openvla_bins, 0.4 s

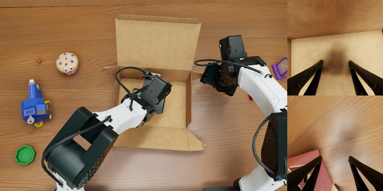R 240 -45 905, -8 10 99, 90 44 3, 63. L 21 9 942, 9 -15 98, 98 18 -6, 59. Camera 902, 0 -35 -94

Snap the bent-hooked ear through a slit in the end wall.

137 131 127 128 128 127 181 128 128 128 128 128 128 174
